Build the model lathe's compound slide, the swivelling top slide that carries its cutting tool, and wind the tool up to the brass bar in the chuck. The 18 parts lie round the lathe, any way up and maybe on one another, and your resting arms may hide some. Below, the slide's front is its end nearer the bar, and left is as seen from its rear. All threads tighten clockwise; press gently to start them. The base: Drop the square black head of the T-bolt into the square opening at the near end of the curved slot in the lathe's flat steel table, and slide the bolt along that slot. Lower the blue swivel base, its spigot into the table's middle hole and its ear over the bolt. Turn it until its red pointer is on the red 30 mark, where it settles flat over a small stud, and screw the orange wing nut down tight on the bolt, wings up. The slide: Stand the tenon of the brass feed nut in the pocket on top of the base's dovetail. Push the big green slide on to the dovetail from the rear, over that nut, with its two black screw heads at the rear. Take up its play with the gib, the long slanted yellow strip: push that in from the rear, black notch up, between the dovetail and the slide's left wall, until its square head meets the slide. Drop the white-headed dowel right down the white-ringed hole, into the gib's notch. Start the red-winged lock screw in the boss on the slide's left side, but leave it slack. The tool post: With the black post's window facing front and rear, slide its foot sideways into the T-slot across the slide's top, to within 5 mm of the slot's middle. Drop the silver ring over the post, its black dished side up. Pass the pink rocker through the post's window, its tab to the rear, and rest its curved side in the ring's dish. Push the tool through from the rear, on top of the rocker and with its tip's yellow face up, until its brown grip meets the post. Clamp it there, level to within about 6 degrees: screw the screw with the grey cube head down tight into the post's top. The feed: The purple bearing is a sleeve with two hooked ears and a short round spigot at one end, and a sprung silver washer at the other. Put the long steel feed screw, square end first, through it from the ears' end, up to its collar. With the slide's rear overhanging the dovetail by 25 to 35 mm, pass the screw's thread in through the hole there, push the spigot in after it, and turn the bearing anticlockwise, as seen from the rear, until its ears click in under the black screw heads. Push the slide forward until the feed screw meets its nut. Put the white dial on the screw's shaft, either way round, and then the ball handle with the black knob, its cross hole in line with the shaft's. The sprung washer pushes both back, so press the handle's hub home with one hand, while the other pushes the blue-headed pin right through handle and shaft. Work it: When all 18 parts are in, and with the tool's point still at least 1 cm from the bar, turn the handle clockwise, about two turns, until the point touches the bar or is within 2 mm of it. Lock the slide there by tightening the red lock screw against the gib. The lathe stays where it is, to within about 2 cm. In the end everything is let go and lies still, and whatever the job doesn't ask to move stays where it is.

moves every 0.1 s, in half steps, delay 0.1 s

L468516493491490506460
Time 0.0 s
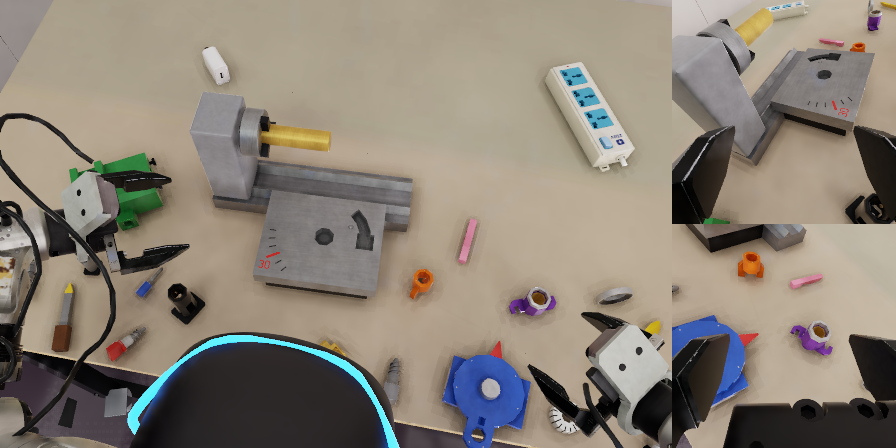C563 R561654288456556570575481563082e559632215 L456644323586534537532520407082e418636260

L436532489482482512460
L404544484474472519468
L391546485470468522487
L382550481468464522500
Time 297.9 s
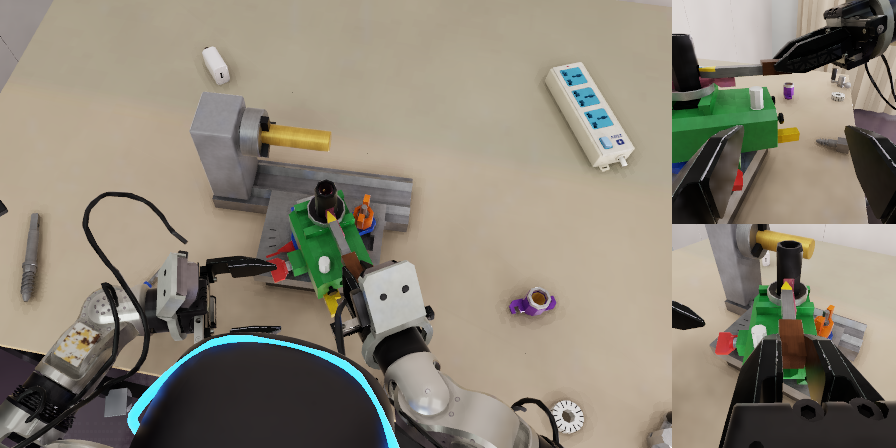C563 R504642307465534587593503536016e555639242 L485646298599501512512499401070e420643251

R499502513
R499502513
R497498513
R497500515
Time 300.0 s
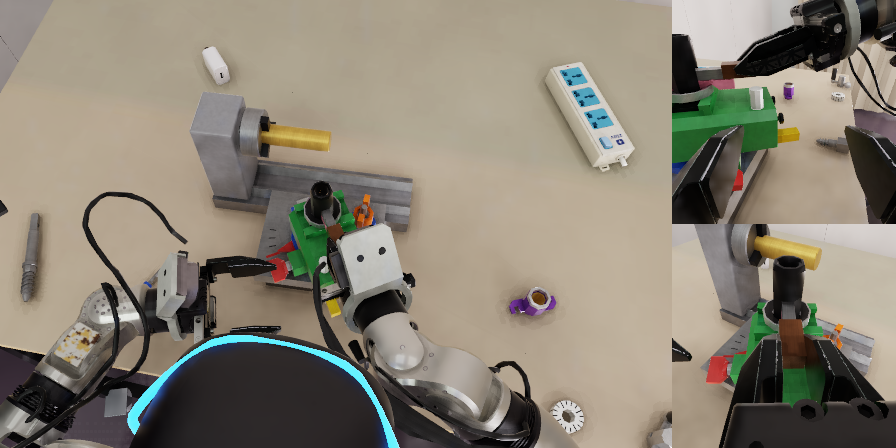C563 R500643316466535587593501536016e549639251 L485646298599501512512499401070e420643251

R500500518
R500500516
R501502514
R501502514
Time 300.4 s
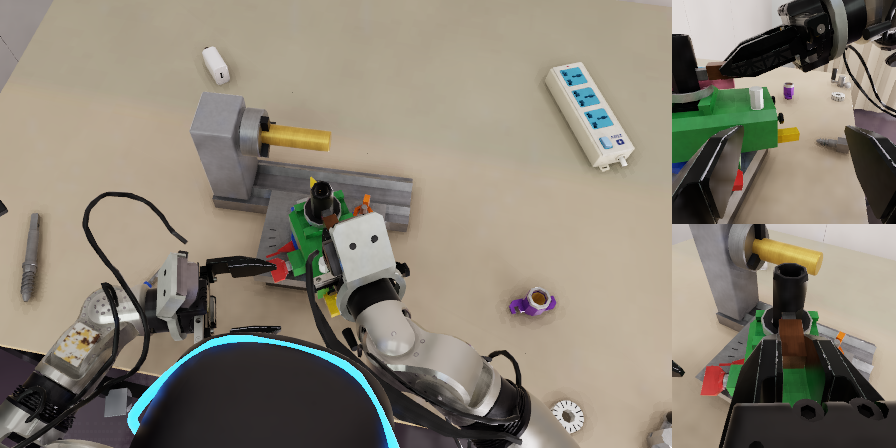C563 R499643319467536587594500535016e548638254 L485646298599501512512499401070e420643251

R502500516
R503500512
R504500507
R505500503
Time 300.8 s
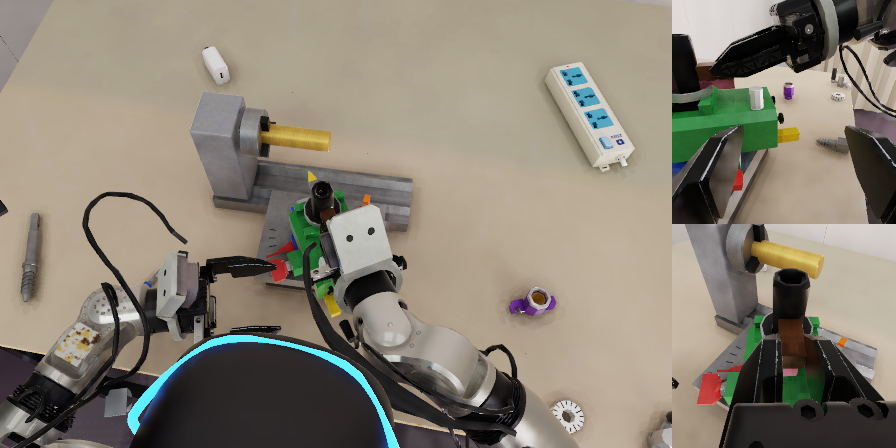C563 R498643320467536588594500535016e547638255 L485646298599501512512499401070e420643251

R505500503
R505500503
R505500503
R505500503
R504500501
R504500501
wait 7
R499500502
R499500504
R499500504
R499500504
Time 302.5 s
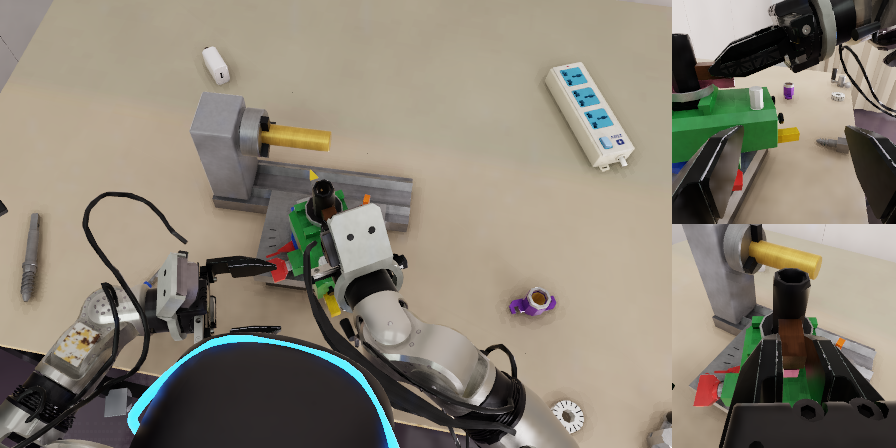C563 R498643321468536588594499535016e547638255 L485646298599501512512499401070e420643251

hold
hold
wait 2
R499500502502500500514
R498500500502500500510
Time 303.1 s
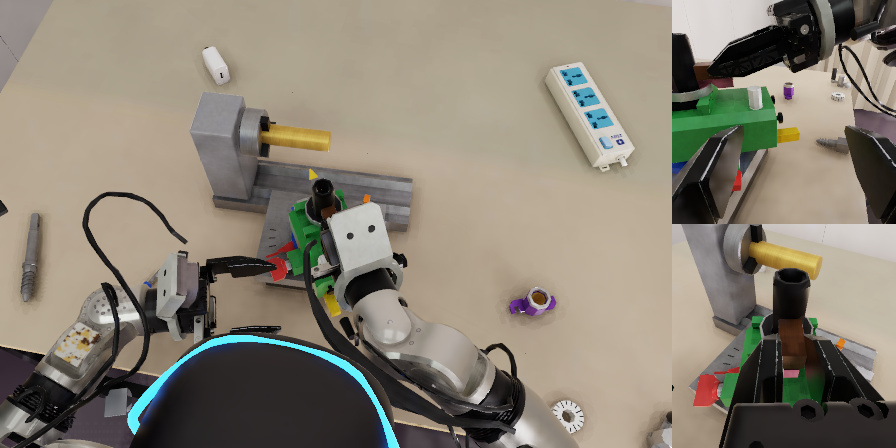C563 R498643321468536588594499535016e547638255 L485646298599501512512499401070e420643251

R498498500502500500508
R493496496
R493496496
R493498498
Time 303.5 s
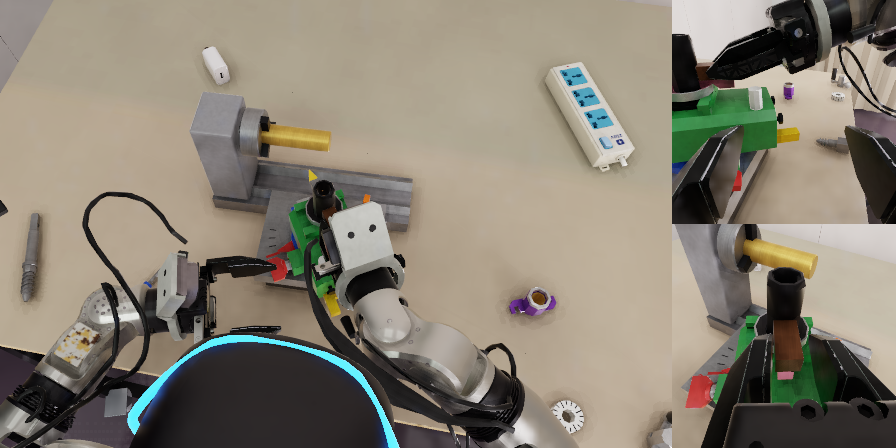C563 R499643322469536588594498533025e547638255 L485646298599501512512499401070e420643251

R504490474
R515482449
R522486437500482490516
R520494438501466479516
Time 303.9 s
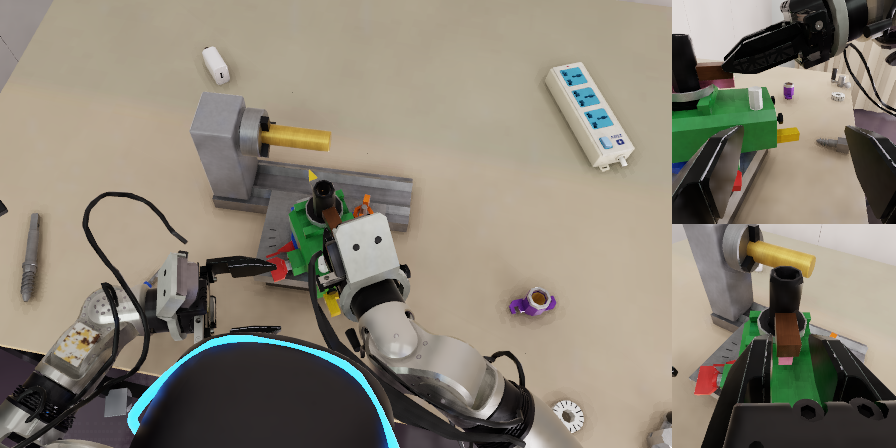C563 R501641317468535588594497535028e550637252 L485646298599501512512499401070e420643251

R517510449501450469510
R508520457502442465500
R511524467503440462500
R511526467505438460500
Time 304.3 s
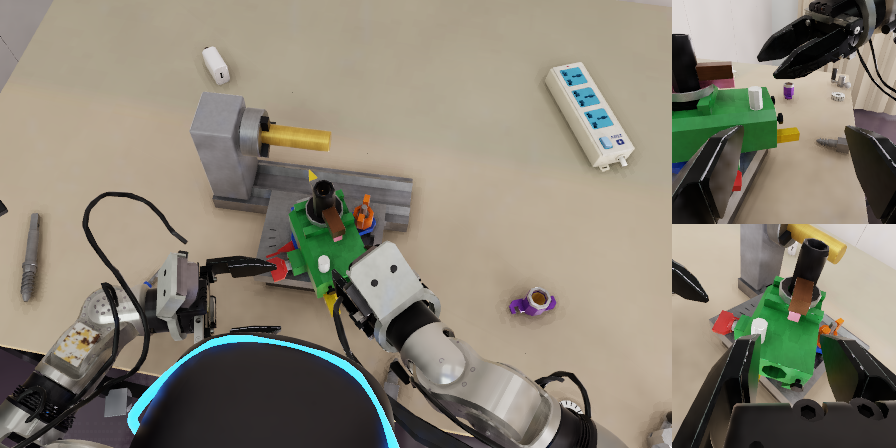C563 R503643307451543576577482561041e559629245 L485646298599501512512499401070e420643251

R513526468505438460500
R515528470504438458500
R517530469504438458500
R520530471504440458500
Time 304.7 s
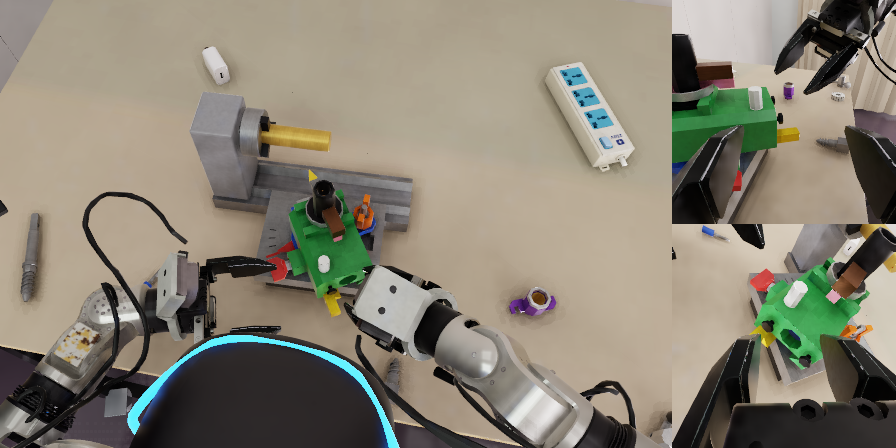C563 R505648301437555555543466584041e564621242 L485646298599501512512499401070e420643251

R522532470504440458500
R524532470504440458500
R526532469504440456500
R527532469504440456500
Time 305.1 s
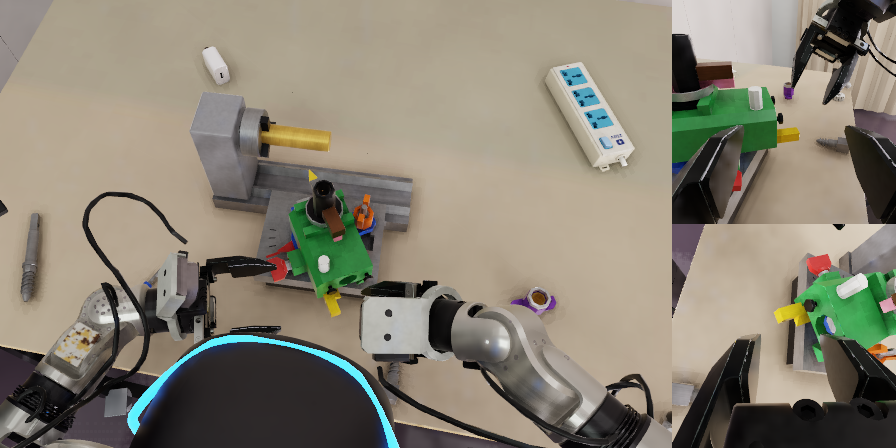C563 R507653295435569531500459591041e564617243 L485646298599501512512499401070e420643251

R527532469504440456500
R527532467502440456500
R527532469502440456500
R527530469502440458500
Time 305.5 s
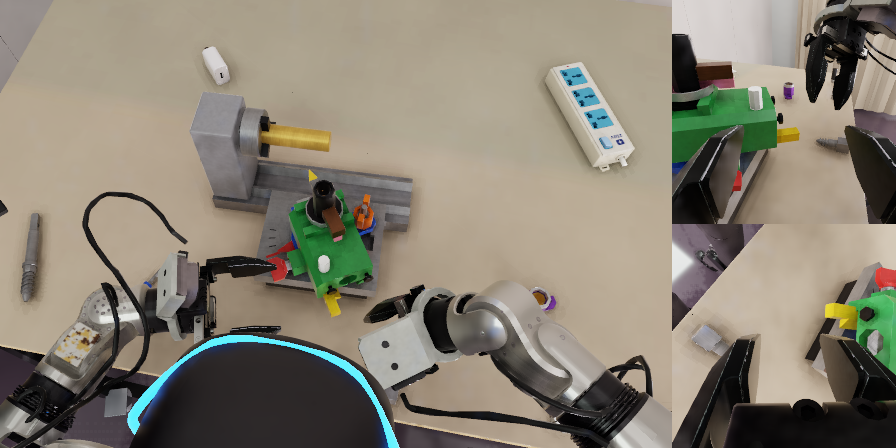C563 R510657288446584510456462582041e563616247 L485646298599501512512499401070e420643251

R528530471502440458500
R528530471504440458500
R526530471504440458500
R528528471504440456500
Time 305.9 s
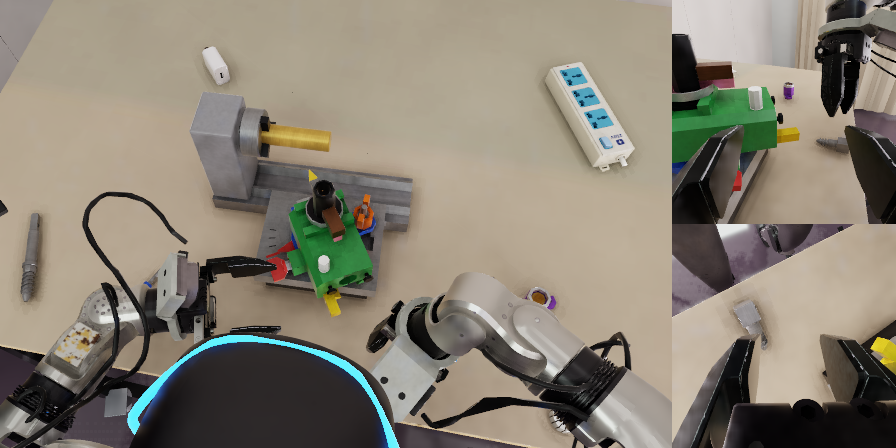C563 R514663282470595494418478553041e561615253 L485646298599501512512499401070e420643251

R525524474503448460500
R523522476502454467500
R516514488501474479500
R510506498502490489500e498484509
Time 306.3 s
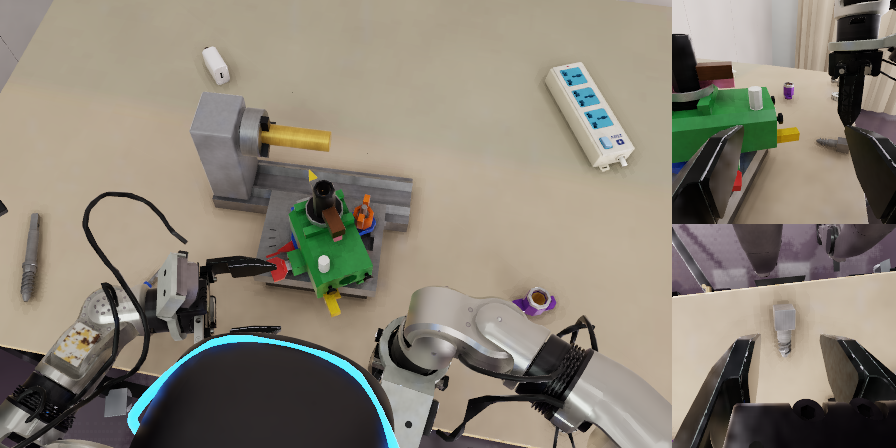C563 R517666278490599490404493528041e559615256 L485646298599501512512499401070e420643251

R507500502e501484504
R504500501
hold
hold
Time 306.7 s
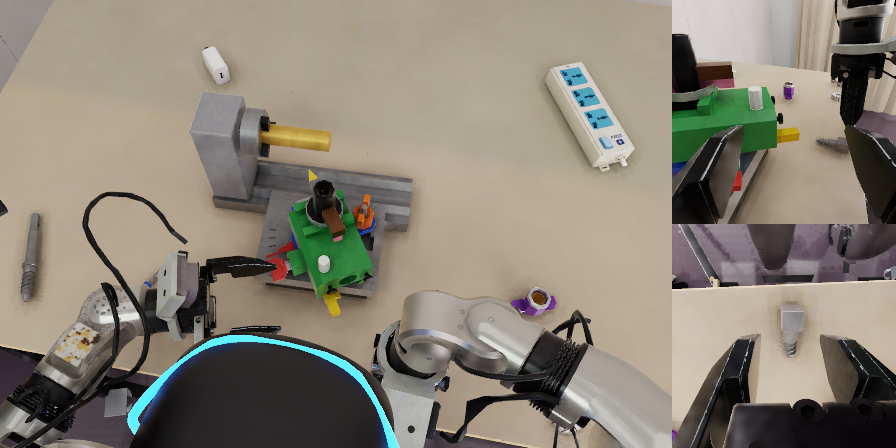C563 R518667277494599491403496525041e558614257 L485646298599501512512499401070e420643251

hold
hold
hold
hold
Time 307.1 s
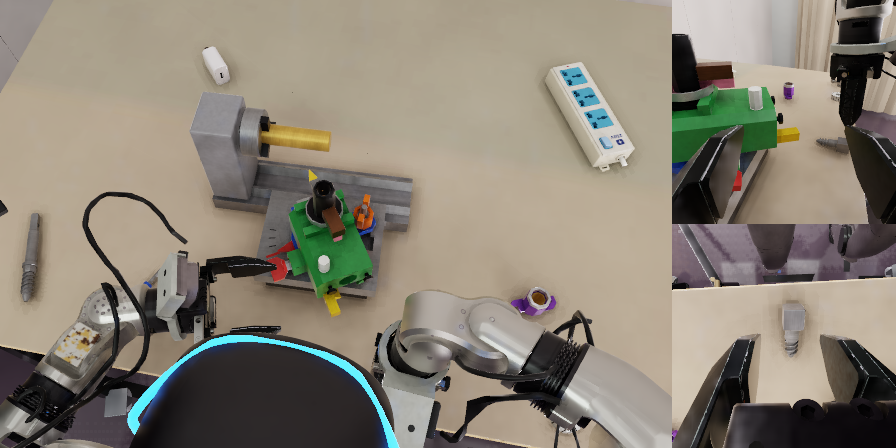C563 R518667277494599491403497526041e558614257 L485646298599501512512499401070e420643251

hold
R494524501498500499500
R488548503497498495500
R490556500496498493500
R498548500499500494500e485508516
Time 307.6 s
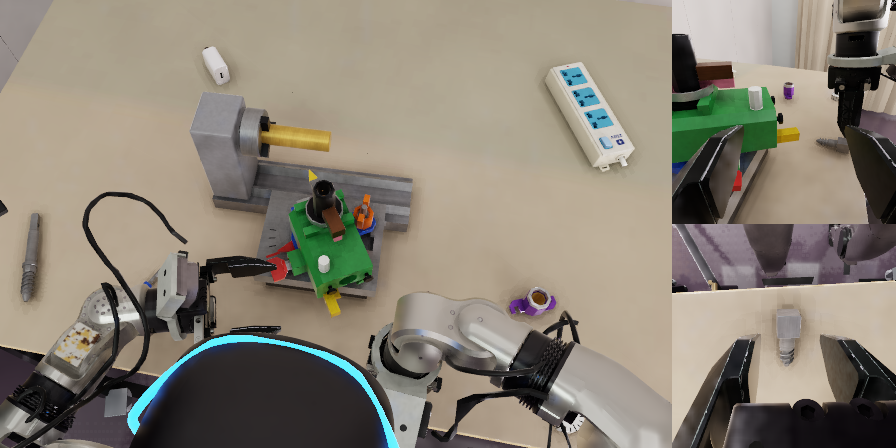C563 R516671277495599489403498526041e557616259 L485646298599501512512499401070e420643251

R502540500e492500510
R501538496
R499526494
R501514496
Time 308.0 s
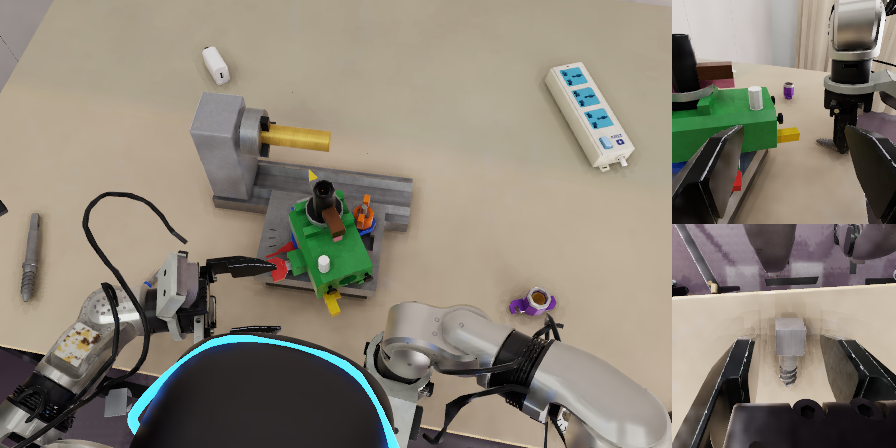C563 R516678277496599489404499526041e555618260 L485646298599501512512499401070e420643251

R500504498500498500460
R500502498500498500460
R500502498500498500473
R500502498500498500482
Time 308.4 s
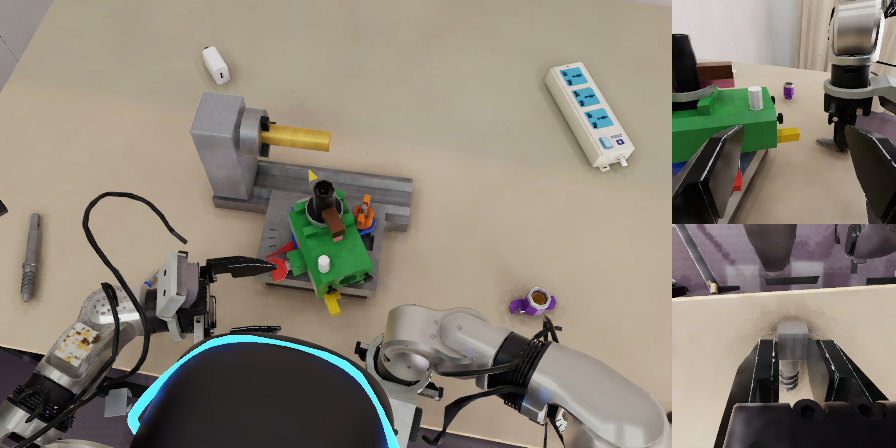C563 R516679277496599489404499526019e555618260 L485646298599501512512499401070e420643251

R500502498500498500482
R500502498498498500482
hold
hold
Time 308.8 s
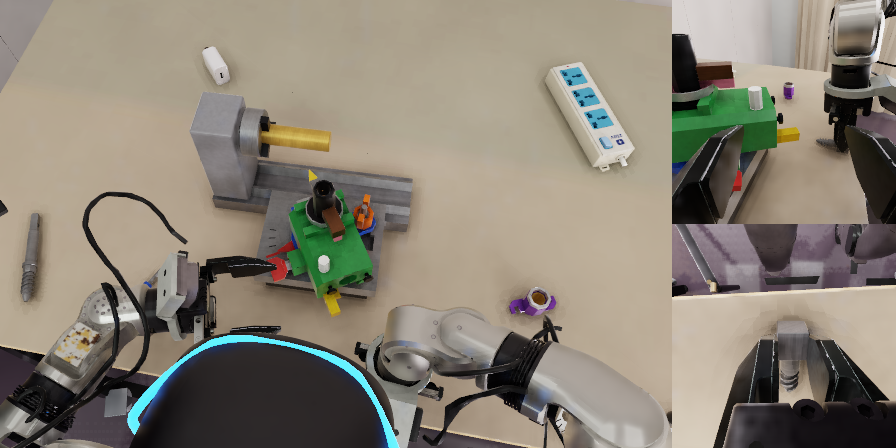C563 R516679277496599489403499525019e555618260 L485646298599501512512499401070e420643251

R500484498
R500466498
R500454498
R494450501
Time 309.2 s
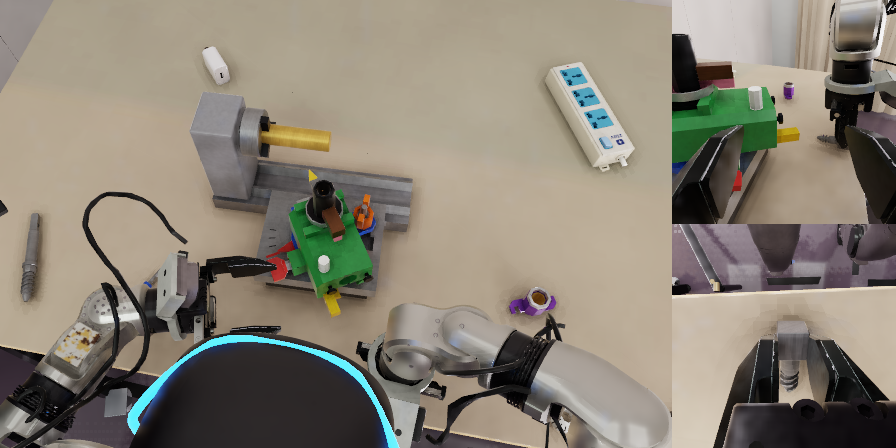C563 R517676277497599489403500525019e555616260 L485646298599501512512499401070e420643251

R494466501e501470504
R494480501e499478504
R498492499
R498496499
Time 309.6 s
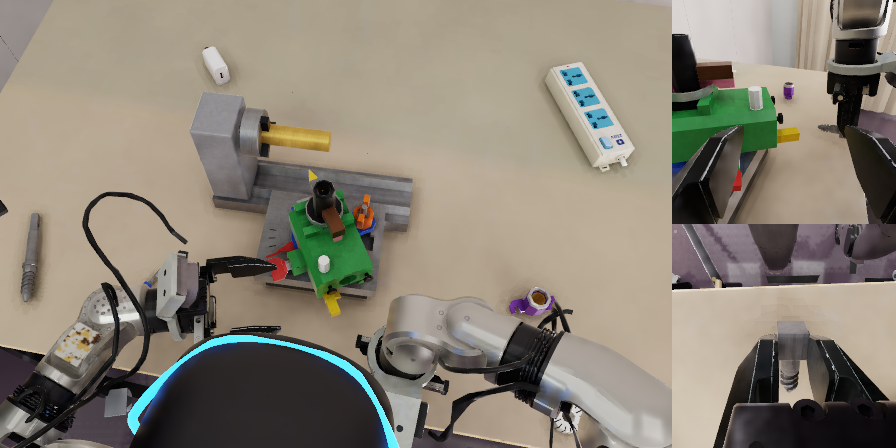C563 R517672277497599489403500524019e556612261 L485646298599501512512499401070e420643251

R499496502
R499496502
R500496502
hold
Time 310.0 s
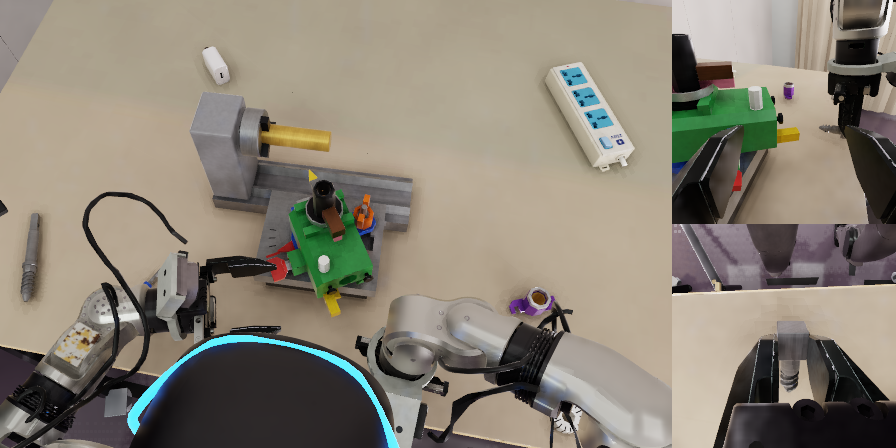C563 R516672277497599489403500525019e556612261 L485646298599501512512499401070e420643251

hold
hold
hold
R490472519493516514490 L493482532498496511500
R482444535485530530490 L485464565495492522500
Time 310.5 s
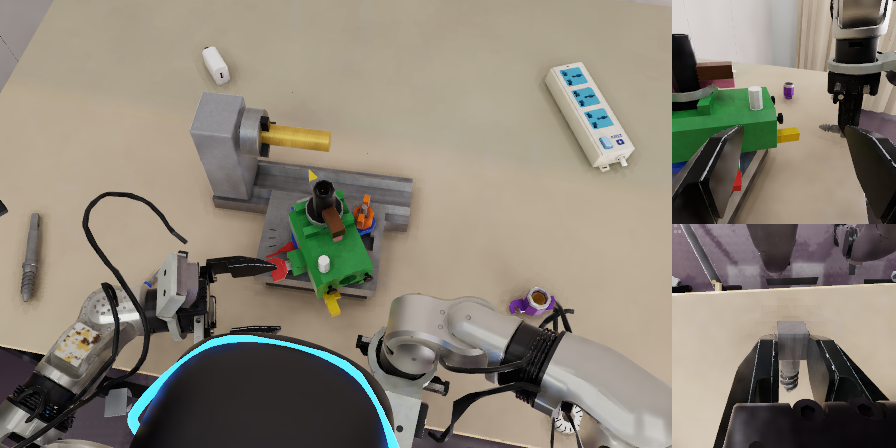C563 R516671277496599488403499526019e556612261 L485646299599502512512499401070e420642253

R475422551476544545490 L478446596491486533500
R472416556473546552490 L474438607488482536500
R471414558472548554490 L470438614486480538500
R469414561474548556490e487486513 L466440615484478537500
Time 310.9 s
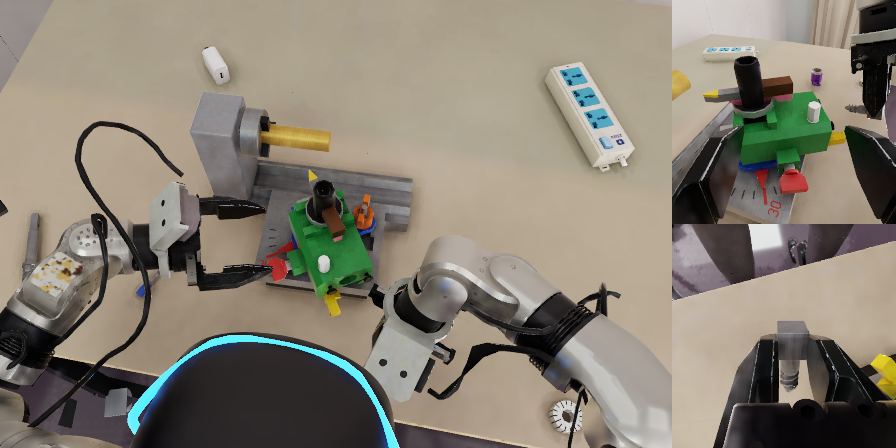C563 R512658286465591478417481553019e555609262 L482635318595526520519503402070e419630267

R470416563474548554490e485490516 L468458598483480531500
R474422562474548554490 L470472581484482527500
R473428560472550554490 L477494549488488519500
R476424563472552554490 L483502525492492510500
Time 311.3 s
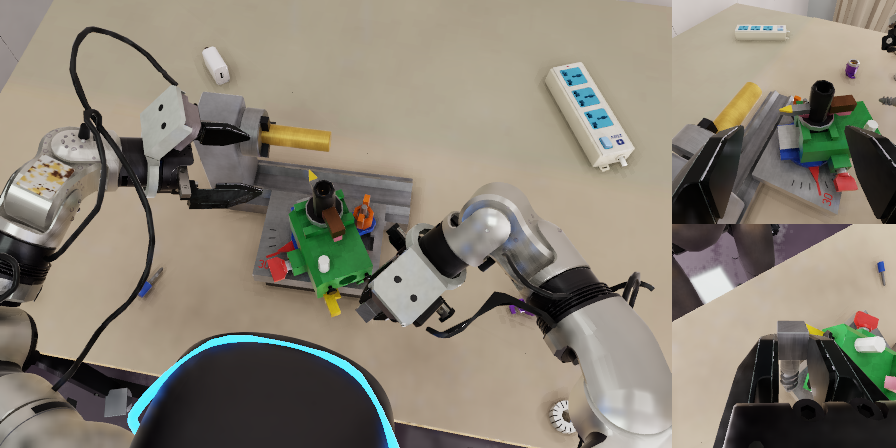C563 R507646295438575479440470574019e553609264 L479628331589540524526500404070e422621279

R476424563472550554490 L489506507497496503500
R476426563472550554490 L495494505
R476428563472550554490 L495492505
R477430565472550554490 L497490505
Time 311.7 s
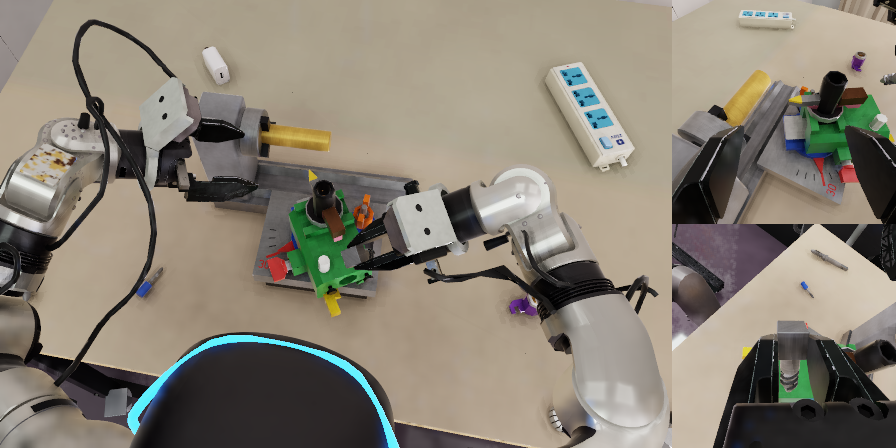C563 R503634306414550491474471592019e551610265 L478630332587543524528498404070e423619280

R478436565472550554490 L497490505
R478440565471550552490 L499492504
R478446565471548552490 L499494502
R478448563474548554490
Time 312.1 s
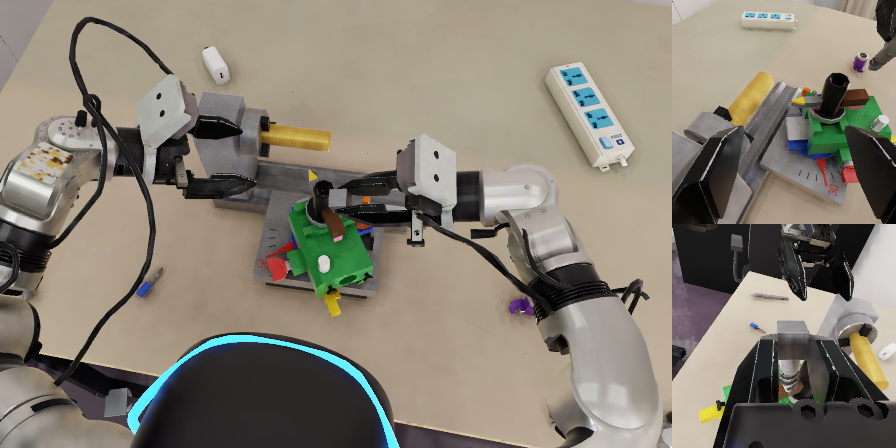C563 R499624317403522514510485598019e551612265 L477629333587543525529499404070e423619280

R483472551478538544490
R488494538484530535490
R493500522492516518490
R496496509498508509490
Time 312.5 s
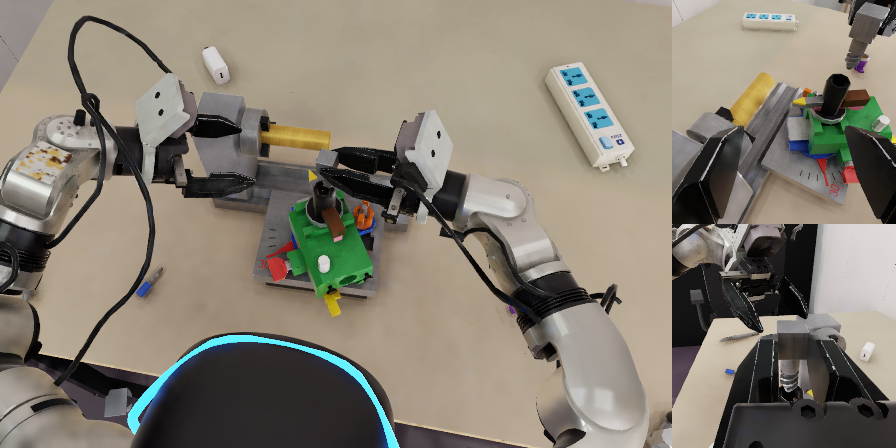C563 R496621326406503534534503594019e550616265 L477629333587543526529499404070e423619280

R499490502
R498492500
R500492502
R500492502
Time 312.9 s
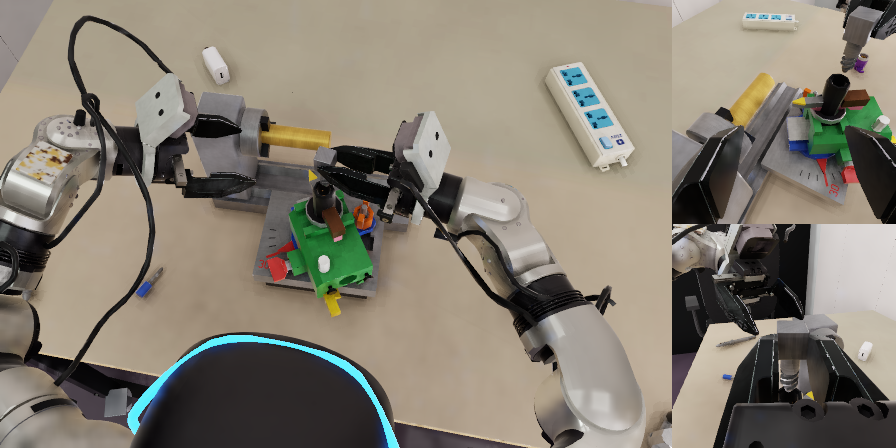C563 R495621326407501535535504593019e550616265 L477629333587543526529499404070e423619280

R500494500
R500496500
hold
hold
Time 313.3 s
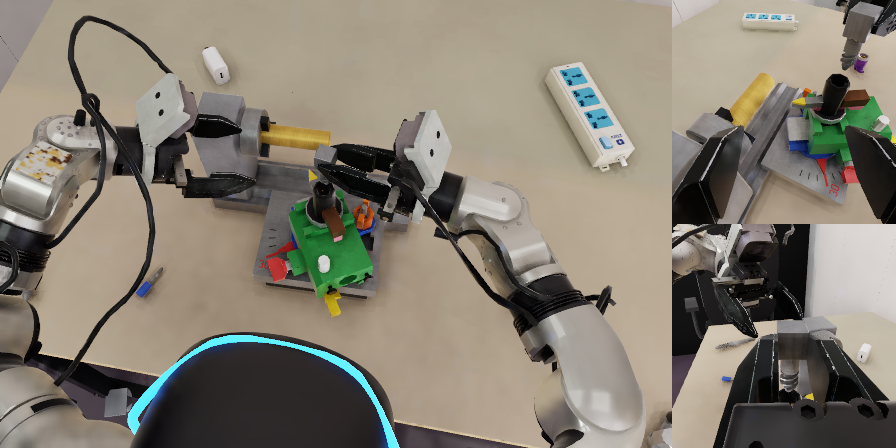C563 R496620326407500536536504593019e550617265 L477629333587543526529499404070e423619280

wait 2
R498506500
R494510501502498500490
R494510501
R496516501501498496490
R496522499501496494490
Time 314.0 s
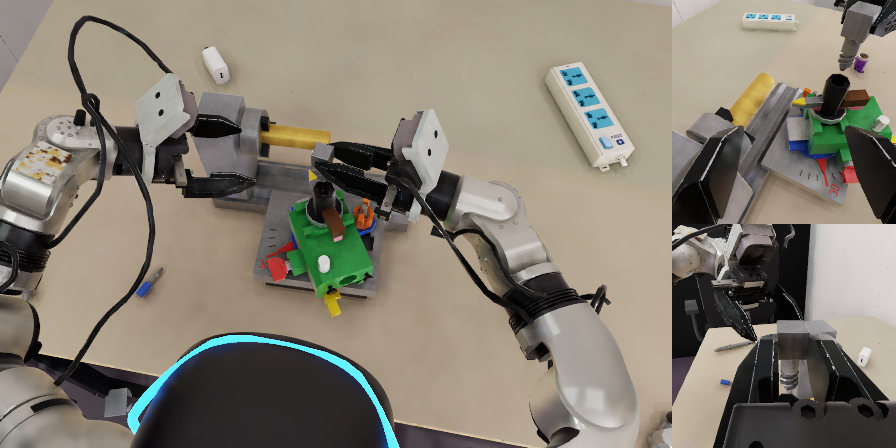C563 R495620327407499535535503593019e549617266 L477629333587543526529499404070e423619280

R496522499
R498518499
R500514498
R498512499
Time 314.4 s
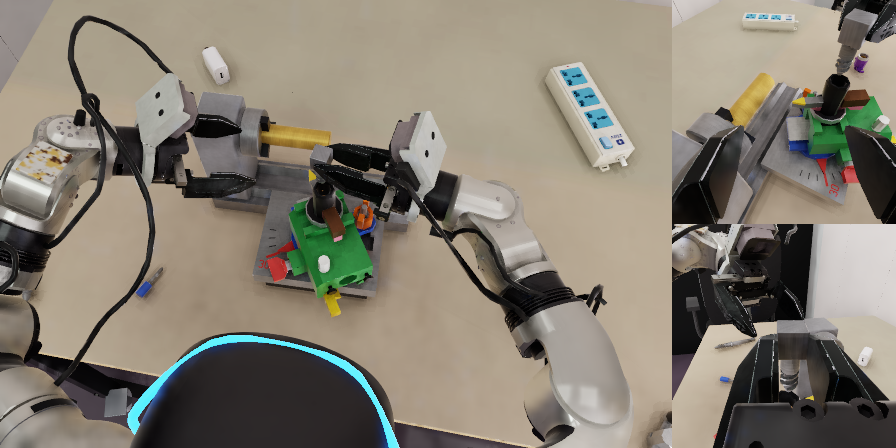C563 R494621327406499534534502594019e549617266 L477629333587543526529499404070e423619280

R498512499
R498512499
R500510498
R500506498
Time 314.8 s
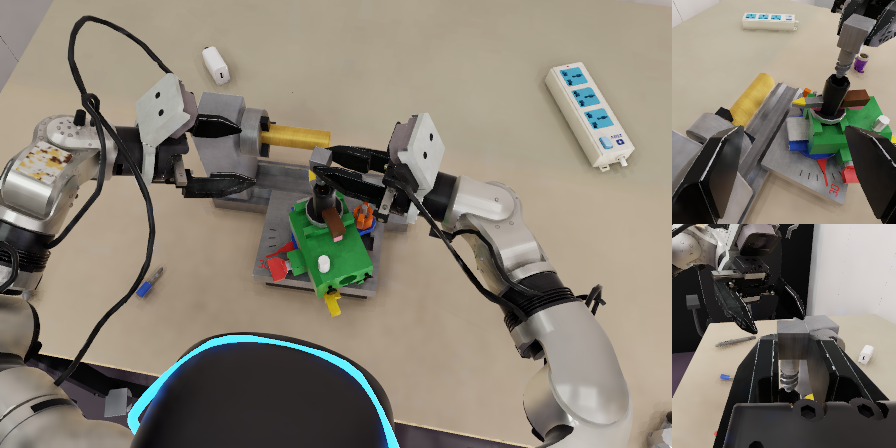C563 R494622327406501534534502594019e549618266 L477629333587543526529499404070e423619280

hold
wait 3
R500504498
R501508498501502498490
R501510498
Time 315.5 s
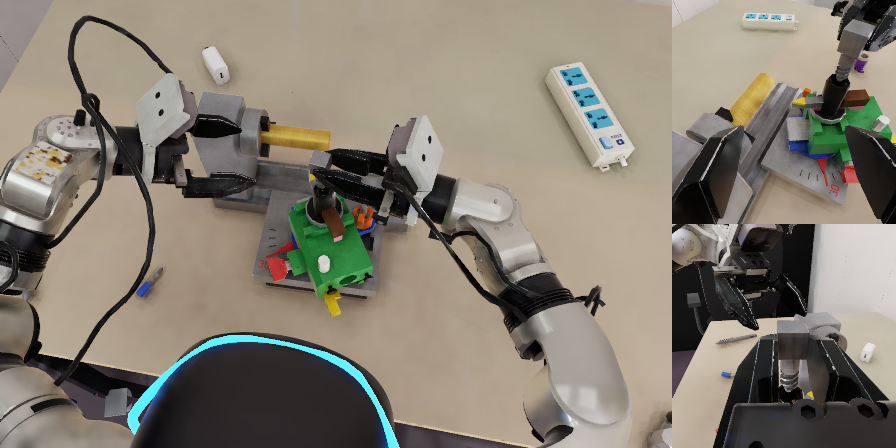C563 R494623326406501534534502594019e549618266 L477629333587543526529499404070e423619280

R500510500
R500512500
R500514502
R502512501
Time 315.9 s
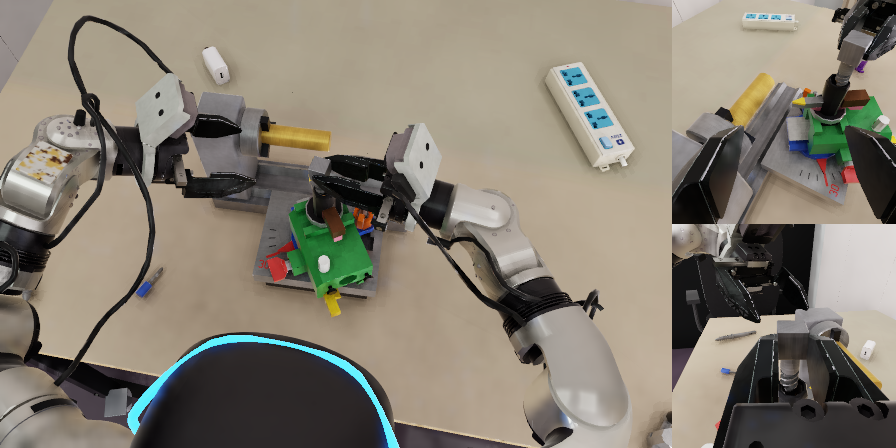C563 R494625326406502534534501594019e549619266 L477629333587543526529499404070e423619280

R500508502
R500504500
hold
hold
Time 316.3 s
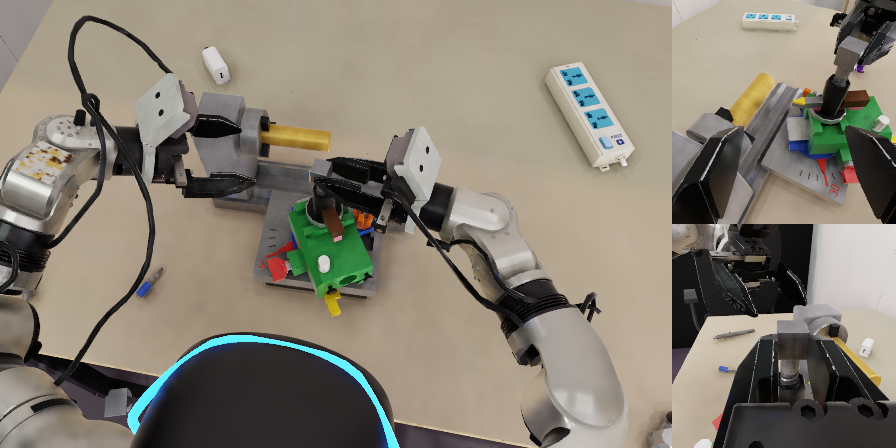C563 R494627326406502535535501594019e548620266 L477629333587543526529499404070e423619280

hold
R500508500
R502516500502500501490
R502514501502522501490
R502506501502544500490
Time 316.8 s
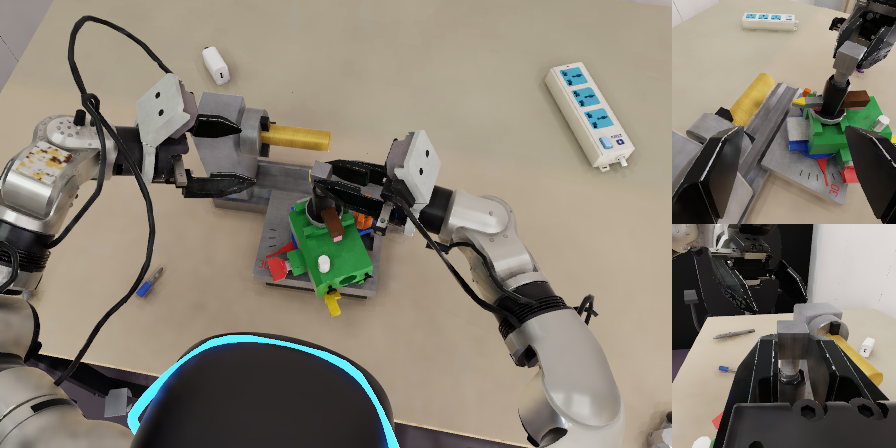C563 R495628326407501536536501593019e549621265 L477629333587543526529499404070e423619280

R498498499502560500490
R496498501502566500490
R498498500502568500490
R498496499503568497490
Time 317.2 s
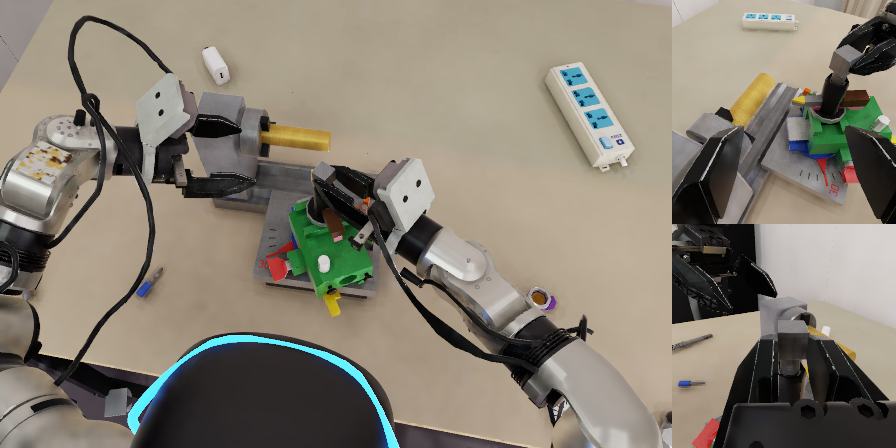C563 R495629327425501566566501575019e554622260 L477629333587543526529499404070e423619280

R500496498503568497490
R501498498503568497490e473532515
R503498497504568499490e458538522
R506494499503568497490
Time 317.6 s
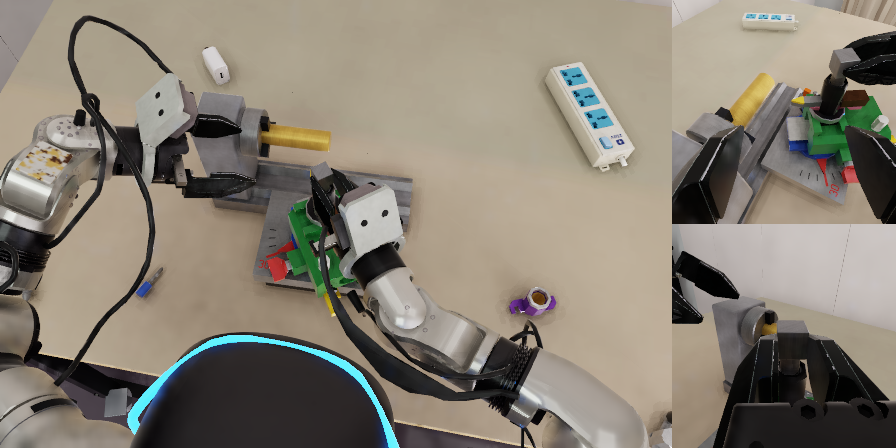C563 R495629328459501591591500541019e552624261 L477629333587543526529499404070e423619280

R508496498503568497490
R508496498503570495490
R510494500505564495490
R510494500505558495490
